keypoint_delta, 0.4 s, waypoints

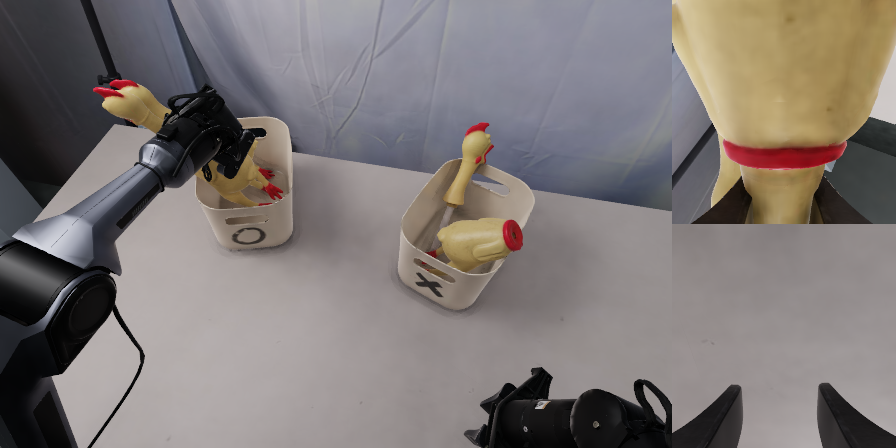R 204 640 149, -28 93 25, -62 2 -78, 40. L -265 473 549, -53 60 60, -43 42 -80, 22. Camera 723, 0 79 61, 100 0 0

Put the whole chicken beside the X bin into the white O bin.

R500500500497500496503500503 L508531512508496509491517475
